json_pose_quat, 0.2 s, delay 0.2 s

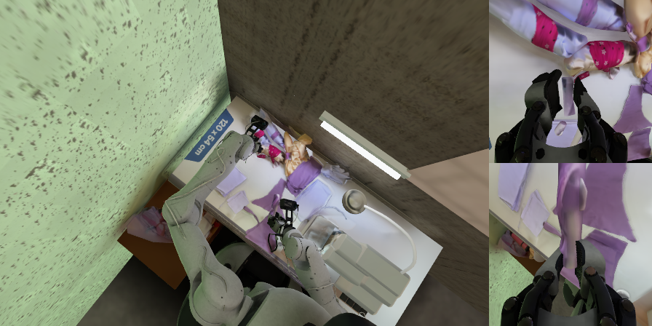R 283 204 90, 19 56 -80, 36 -80 -48, 12. L 509 430 95, 38 -14 -91, 1 -99 16, 14. Camera 218 303 1330, 15 10 -98, 57 -82 0
{"right": {"position": [0.283, 0.204, 0.090], "rotation": [0.278, -0.938, -0.148, -0.147], "gripper": 0.012}, "left": {"position": [0.509, 0.430, 0.095], "rotation": [0.077, 0.978, 0.018, 0.192], "gripper": 0.014}}

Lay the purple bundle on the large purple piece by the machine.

{"right": {"position": [0.227, 0.181, 0.081], "rotation": [0.306, -0.937, -0.142, -0.094], "gripper": 0.000}, "left": {"position": [0.526, 0.476, 0.088], "rotation": [-0.008, 0.965, -0.148, 0.215], "gripper": 0.000}}
